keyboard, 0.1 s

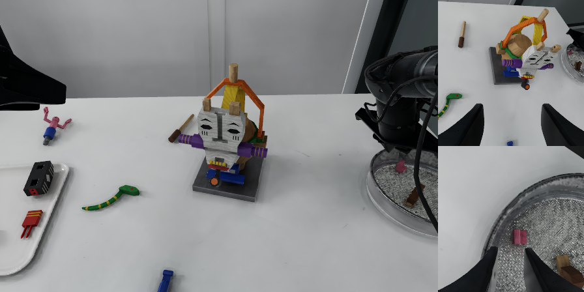R 360 402 461, 46 86 23, 55 -7 -83, 20. L -199 167 287, 56 60 57, 83 -39 -40, 49. Camera 470, -1 65 76, 100 1 0

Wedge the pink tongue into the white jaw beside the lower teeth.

R> d1 f3 w1
